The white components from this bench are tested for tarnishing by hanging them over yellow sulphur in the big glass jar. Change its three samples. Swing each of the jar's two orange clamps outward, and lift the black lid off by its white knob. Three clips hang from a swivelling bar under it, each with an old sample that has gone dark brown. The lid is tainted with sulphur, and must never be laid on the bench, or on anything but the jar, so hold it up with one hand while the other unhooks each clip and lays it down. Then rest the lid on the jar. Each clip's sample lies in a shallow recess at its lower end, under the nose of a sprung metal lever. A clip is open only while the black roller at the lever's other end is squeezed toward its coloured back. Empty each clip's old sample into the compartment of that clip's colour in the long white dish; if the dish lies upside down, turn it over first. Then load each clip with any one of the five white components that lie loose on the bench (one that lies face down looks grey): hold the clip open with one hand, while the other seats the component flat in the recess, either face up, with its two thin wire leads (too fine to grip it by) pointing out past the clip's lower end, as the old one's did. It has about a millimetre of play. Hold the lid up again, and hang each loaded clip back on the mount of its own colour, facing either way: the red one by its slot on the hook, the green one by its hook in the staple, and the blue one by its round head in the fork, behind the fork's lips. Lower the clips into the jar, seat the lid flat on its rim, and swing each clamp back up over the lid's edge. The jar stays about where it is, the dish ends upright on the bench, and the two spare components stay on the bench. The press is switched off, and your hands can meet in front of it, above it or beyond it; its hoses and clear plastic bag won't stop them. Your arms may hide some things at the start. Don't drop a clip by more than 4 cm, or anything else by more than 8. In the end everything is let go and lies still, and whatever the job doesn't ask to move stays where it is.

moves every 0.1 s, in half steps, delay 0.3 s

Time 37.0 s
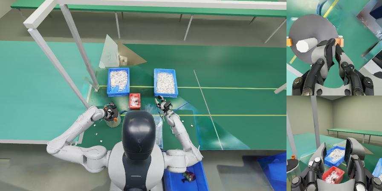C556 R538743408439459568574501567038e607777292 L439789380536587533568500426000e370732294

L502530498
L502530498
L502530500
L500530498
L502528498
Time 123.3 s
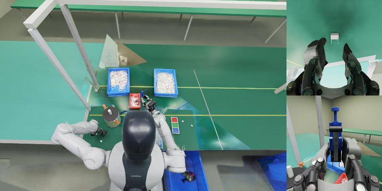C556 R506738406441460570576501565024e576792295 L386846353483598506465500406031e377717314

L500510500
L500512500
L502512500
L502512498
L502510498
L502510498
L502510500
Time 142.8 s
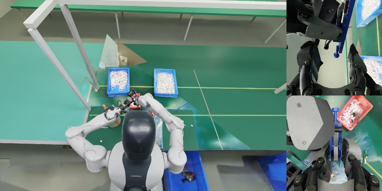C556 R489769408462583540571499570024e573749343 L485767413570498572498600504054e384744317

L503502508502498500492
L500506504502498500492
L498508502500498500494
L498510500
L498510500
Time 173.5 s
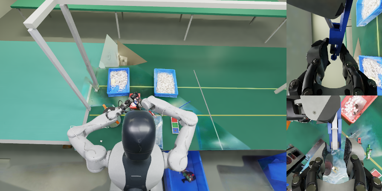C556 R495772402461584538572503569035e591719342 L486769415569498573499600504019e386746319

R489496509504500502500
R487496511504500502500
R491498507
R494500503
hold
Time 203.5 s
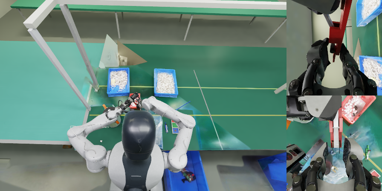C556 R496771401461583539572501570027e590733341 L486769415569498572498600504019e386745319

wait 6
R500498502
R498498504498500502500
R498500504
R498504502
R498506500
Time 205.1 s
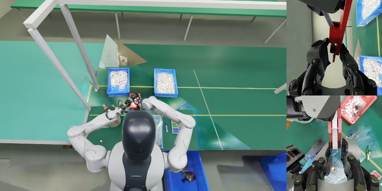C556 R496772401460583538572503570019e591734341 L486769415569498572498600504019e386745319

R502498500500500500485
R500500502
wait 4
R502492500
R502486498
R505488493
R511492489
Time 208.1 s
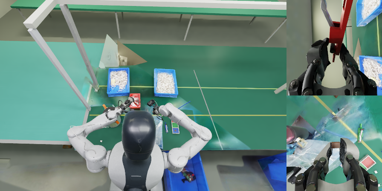C556 R534790394463586535571502570016e617737319 L486769415569498572498600504019e386745319

R544528502
R551534504500500498490
R571546504497502494490e512514473
R544528500e507512483
R542526500496502498490
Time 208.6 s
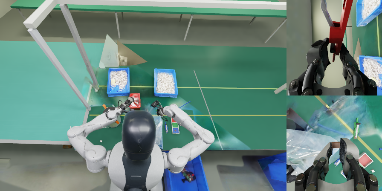C556 R546797395464587534571502570016e620737314 L486769415569498572498600504019e386745319

R551532504
R569542506498504498490
R544530500
R544528500498502496490
R551532504
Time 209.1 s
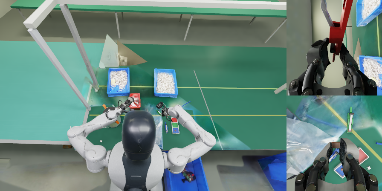C556 R559805396466588533571501570016e622739310 L486769415569498572498600504019e386745319

R569542504496502496490
R544528500
R542528502
R551534504500500498490
R568544500496502496490
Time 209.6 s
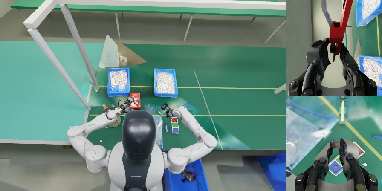C556 R571813397469590531572501570016e624740307 L486769415569498572498600504019e386745319

R542528498
R542526502498502498490
R551534504500500498490
R564544502498500496490e494520501
R538528501e494518501
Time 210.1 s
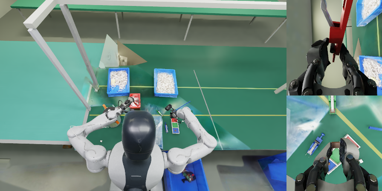C556 R583821398470590530572501569016e624741306 L486769415569498572498600504019e386745319

R528534504
R530548503498500498490
R538556499
R516534499
R504530498
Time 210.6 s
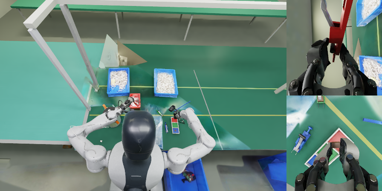C556 R594829399471591529572500570016e623744307 L486769415569498572498600504019e386745319

R496534500
R498538496
R498532496
R498524498
R498520498
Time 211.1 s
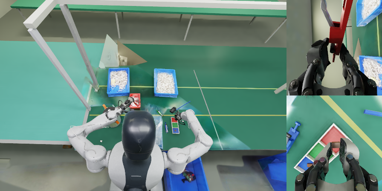C556 R598838399472592529572500569016e620747309 L486769415569498572498600504019e386745319

R496518498
R498518498
R498516498
R498516498
R496512498
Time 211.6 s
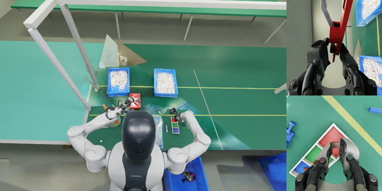C556 R599843399472592529572500569016e619749310 L486769415569498572498600504019e386745319

R496506498
R496502498
hold
hold
R498502500500500500516
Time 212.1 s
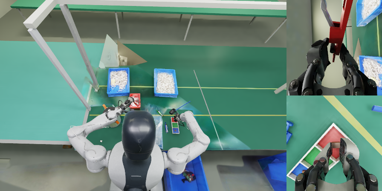C556 R599846399472592528572500569016e618750311 L486769415569498572498600504019e386745319

R498502500500500500516
R498500500500500500513
hold
hold
hold
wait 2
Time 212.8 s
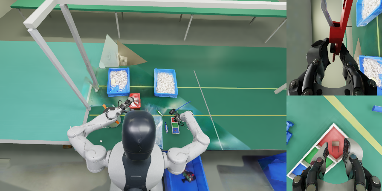C556 R598846399472592528572500569030e618750311 L486769415569498572498600504019e386745319

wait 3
R506470499500504500500
R510440499498510500500
R528448502500524498500
R538474501500534498500
R541494490496538498500
R541496490496538498500
R541496492496536498500
R541496490496536498500
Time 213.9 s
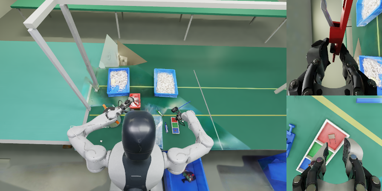C556 R603838399479593532584501554030e622746307 L486769415569498572498600504019e386745319

R541496490496538498500
R541496490496538498500
R539496493496536498500
R539496493496536498500
R539496493496538498500e499510494
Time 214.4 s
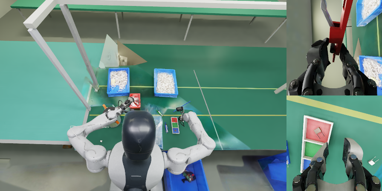C556 R614837397492594533598501522030e624745304 L486769415569498572498600504019e386745319

R541496492496538498500e499512494
R526512496498524500500
R508526497498510502500
R500528498
R502522500
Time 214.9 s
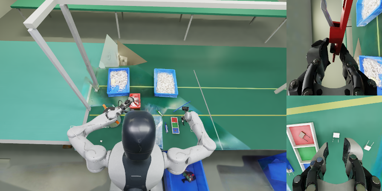C556 R624837395504595531599499490030e624746302 L486769415569498572498600504019e386745319

R500518500500502500500
R500516500
R500516500
R502516498500502500500
R502514498
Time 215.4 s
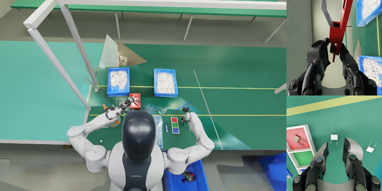C556 R625842395505595530599500486030e622749304 L486769415569498572498600504019e386745319

R500508500
hold
hold
hold
hold
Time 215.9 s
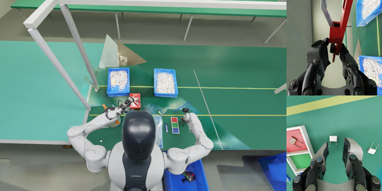C556 R626844395505595530599500485030e622750304 L486769415569498572498600504019e386745319

R496512502500504500500
R494520505500506500500
R492522503500506500500
R494518501
R496516500500504500500
R498512500
R498512498
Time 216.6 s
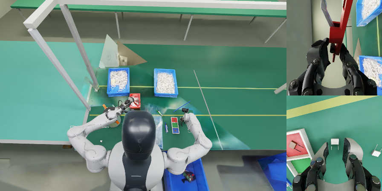C556 R625847396506595530598500482030e620752306 L486769415569498572498600504019e386745319

R500514498
R500514498
R500510498
R500504500
R500502500498502500470
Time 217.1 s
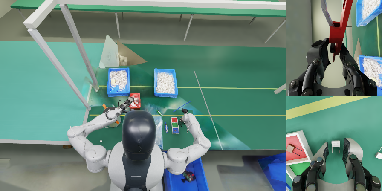C556 R625850396507595530598499480030e619753306 L486769415569498572498600504019e386745319

R500500500498502500470
R498500500500500500483
R500498500500500500486
R500498500500500500486
R502498500500500500486
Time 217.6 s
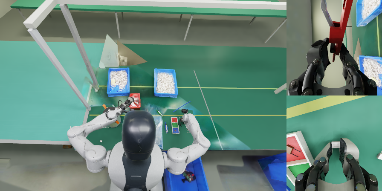C556 R625851396507595529598499479015e619753307 L486769415569498572498600504019e386745319

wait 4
R492456499500498500490
R484412499502496500490
R450404504506488501490
R422420503506480501490
R399432497504474502490
R399432497506474501490
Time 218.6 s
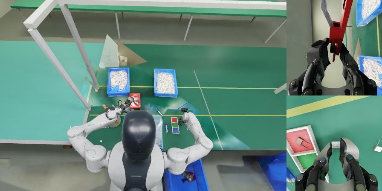C556 R621842395506595530598500482015e622750304 L486769415569498572498600504019e386745319

R399434497506476501490
R400434499506476501490
R398432501506474503490e498504502
R398432499506474503490e495508508
R393436497506474503490
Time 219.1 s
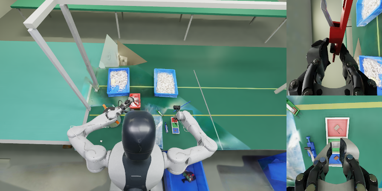C556 R596825394497594533600502503015e625744301 L486769415569498572498600504019e386745319

R391440496504474504490
R394432501506476503490
R392432501508476503490
R392430499508474503490
R392432499506474503490
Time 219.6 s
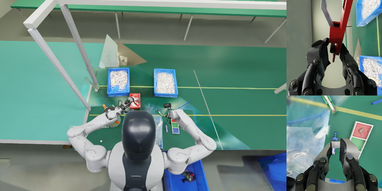C556 R572810392488593535597504524015e623745305 L486769415569498572498600504019e386745319

R392430501506474503490
R390430500508474503490
R390432500508474503490
R391434497506474503490
R391432497506474503490
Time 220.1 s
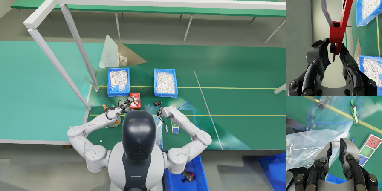C556 R546794391478591535589504545015e617745315 L486769415569498572498600504019e386745319

R391432497506474501490
R391434497506474501490e445456561
R393436497506474503490e445448557
R419458515506484501490
R438480528504492502490
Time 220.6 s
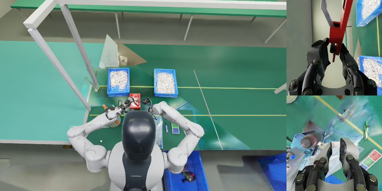C556 R520778390469589533577504563015e605743329 L486769415569498572498600504019e386745319

R453498532
R463500531e468470523
R474502522e479464516
R484496520
R483496518
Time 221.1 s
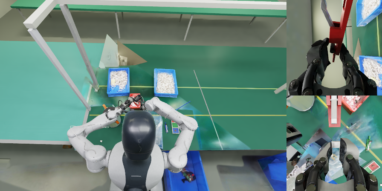C556 R503772394464588532570503571015e594736339 L486769415569498572498600504019e386745319

R481496516
R489496509e491476507
R489496507e493472507
R493496513
R491496513
